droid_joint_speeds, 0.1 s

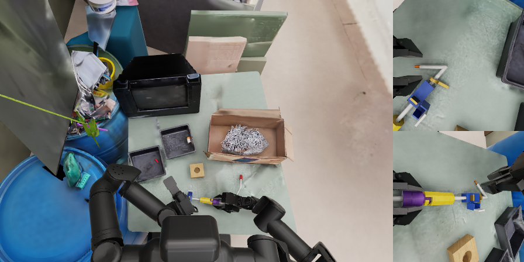R joints 19 -55 23 -125 -5 21 42, 236 -130 20, 9 70 -71, 99 -14 0, 26. L joints 110 157 55 -134 134 -69 89, 218 57 51, 10 15 -98, 57 -82 -7, 31. Camera 76 -7 1314, 38 -1 -92, 2 -100 2

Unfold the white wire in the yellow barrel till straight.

[0.00, 0.00, 0.00, 0.00, 0.00, 0.00, 0.00, 1.00, 0.02, -0.02, 0.00, 0.00, 0.03, 0.01, -0.05, 0.70]
